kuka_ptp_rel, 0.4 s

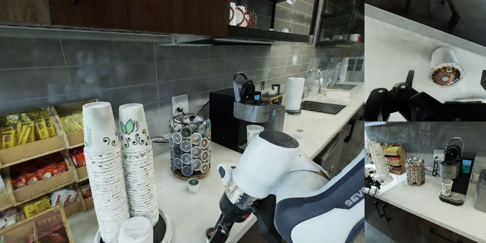R joints 11 -4 16 -154 -4 171 3, 444 236 52, 33 15 -93, -46 89 -1, 88. Camera 160 516 524, 80 -51 -32, -55 -84 -4

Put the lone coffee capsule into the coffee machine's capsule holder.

PTP_REL {A1 0.43, A2 -0.01, A3 -0.31, A4 -0.11, A5 1.46, A6 0.31, A7 -1.32}
GRIP(48.2)
